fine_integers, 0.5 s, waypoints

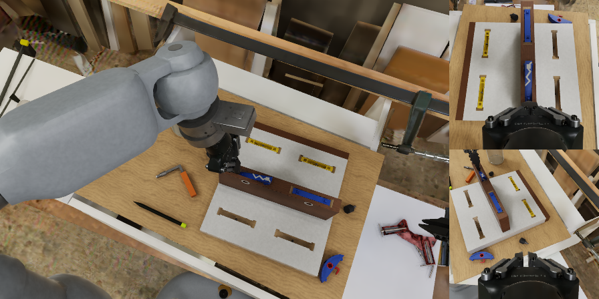R 399 -263 573, 20 49 -85, 93 -38 0, 9. L 373 81 497, 2 -33 -94, -100 -9 1, 0. Camera 167 18 1161, 34 15 -93, 42 -91 0
39949,-26292,57310,-22852,-15365,-6618,850,37324,8143,49728,21326,-19472,3505,0

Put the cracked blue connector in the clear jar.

39953,-26305,57293,-22865,-15384,-6601,852,37505,8148,55609,21256,-19537,3645,2700
